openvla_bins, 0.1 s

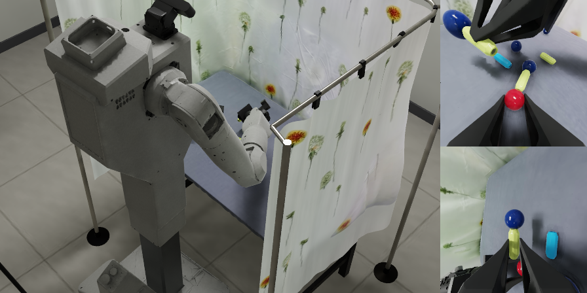R 103 -130 2784, -28 -7 96, 58 78 23, 18. L 28 -54 2791, 84 48 27, -4 55 -83, 33. Base. Head 0 57. Camera 1989, 0 -70 -72

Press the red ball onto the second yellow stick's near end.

128 128 128 128 128 128 10 129 128 128 122 126 129 51 128 128 128 128 128
